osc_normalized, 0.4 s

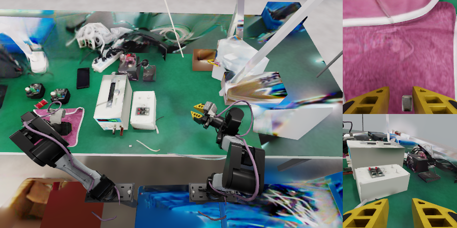R 321 -147 191, 53 85 -5, 84 -51 20, 24. L 321 513 16, 56 -1 -83, 2 -100 2, 24. Camera -110 -26 895, 51 -2 -86, 0 -100 2

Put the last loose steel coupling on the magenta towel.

[0.000, 0.000, 0.000, 0.000, 0.000, 0.000, 0.50, -0.003, -0.001, 0.003, 0.000, 0.000, 0.000, 0.47]
